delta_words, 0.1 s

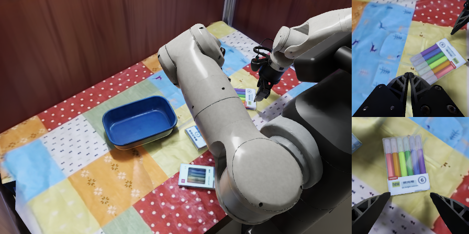R 312 881 831, -23 97 7, 28 0 96, 81. L 144 850 852, 28 88 37, 79 0 -61, 0. Camera 933, 0 78 63, 100 0 0

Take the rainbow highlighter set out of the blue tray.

R left 8 up 1 near 6 cw 8 tipleft 1 open 1 L left 11 up 15 near 14 tipaway 0
